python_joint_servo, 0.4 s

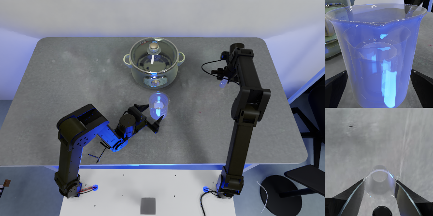R joints -7 135 123 -62 0 0, 521 -374 59, 25 -4 -97, -13 -99 0, 38. L joints -41 119 35 73 0 1, 340 -18 47, 71 -67 -22, -69 -72 -1, 84. Camera -90 -47 859, 48 -1 -87, 1 -100 1
right.servo_j([-0.119, 2.354, 2.153, -1.077, 0.003, -0.001])
right.gripper.move(0.038)
left.servo_j([-0.720, 2.080, 0.613, 1.273, -0.004, 0.022])
left.gripper.move(0.084)

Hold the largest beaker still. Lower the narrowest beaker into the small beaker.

right.servo_j([-0.017, 2.188, 2.082, -1.161, 0.001, -0.001])
right.gripper.move(0.027)
left.servo_j([-0.722, 2.080, 0.611, 1.266, -0.006, 0.017])
left.gripper.move(0.077)
